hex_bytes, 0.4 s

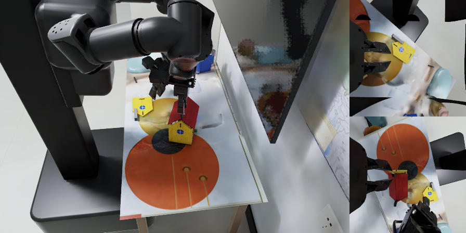R 33 801 836, 2 99 15, 19 -15 97, 33. L -96 913 1055, -19 95 25, 76 -2 65, 28. Camera 1032, 0 71 70, 100 0 0

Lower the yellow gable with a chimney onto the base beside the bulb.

800800800800800800B1886B41AA5564D7B2D77BC7
